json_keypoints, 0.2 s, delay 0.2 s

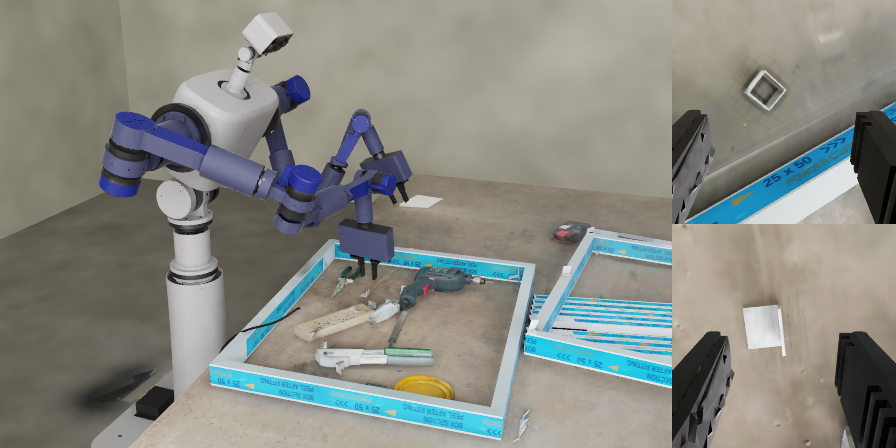R 466 90 69, 3 16 -99, 98 -18 0, 29. L 450 432 178, 41 15 -90, 88 -34 34, 40. Base. Camera 1033 -1621 871, -34 88 -34, 93 36 0
{"right": {"points": [462.3, 71.4, 187.3, 442.1, 94.9, 68.8, 490.4, 85.8, 69.0]}, "left": {"points": [401.5, 413.8, 286.1, 476.6, 421.3, 188.1, 423.8, 441.7, 167.7]}, "base": [0.0, 0.0, 0.000]}

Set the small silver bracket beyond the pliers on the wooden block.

{"right": {"points": [463.1, 67.5, 176.1, 441.2, 89.5, 57.7, 489.2, 86.3, 58.0]}, "left": {"points": [401.7, 413.6, 286.1, 476.6, 421.2, 188.0, 424.2, 441.5, 167.8]}, "base": [-0.1, 0.0, 0.000]}
